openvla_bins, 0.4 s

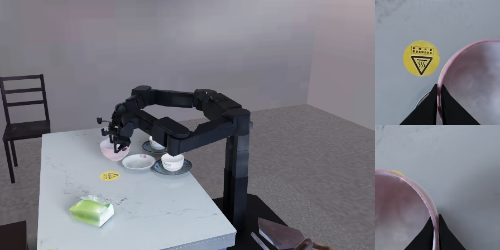R -390 82 1888, -28 96 3, -31 -12 94, 6. L -343 123 1762, -41 82 39, -30 -53 79, 5. Base. Camera 841, 0 -94 -34

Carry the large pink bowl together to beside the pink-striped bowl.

125 142 88 127 129 128 0 124 141 87 125 129 128 0 128 128 128
